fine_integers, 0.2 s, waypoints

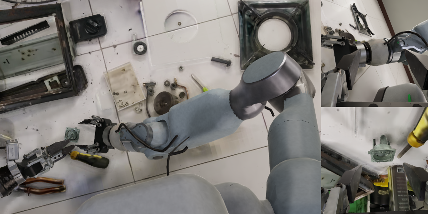R 310 163 69, 28 69 -66, -93 36 -2, 60. L 265 172 248, 28 -95 -16, -38 -26 89, 59. Camera 100 -19 1474, 16 -4 -99, -25 -97 0
31018,16267,6872,-13511,19418,5816,5988,26510,17156,24791,17561,-1472,5503,5921

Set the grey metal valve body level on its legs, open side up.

29998,14090,10968,-13429,19443,5868,5964,26512,17158,24793,17560,-1469,5516,5986
